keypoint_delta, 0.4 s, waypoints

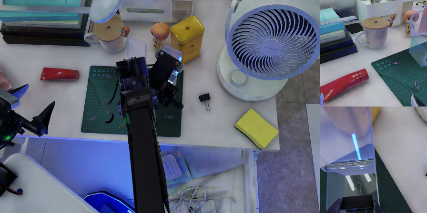R -22 669 311, 31 77 56, 82 9 -57, 31. L -344 621 257, 51 24 83, 85 2 -53, 88. Camera 735, -4 94 34, 100 5 0

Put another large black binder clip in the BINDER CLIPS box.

R499495501525498487475494522 L500500500
